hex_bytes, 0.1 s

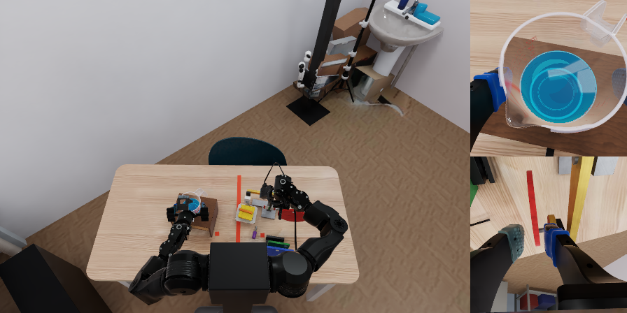R 184 1048 495, 22 97 10, 20 -14 97, 21. L -198 1101 515, 0 58 82, 100 -1 1, 95. Camera 1279, -1 82 57, 100 1 0

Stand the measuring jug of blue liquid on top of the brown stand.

800800800800800800C617F981C8027E27FB7F8000
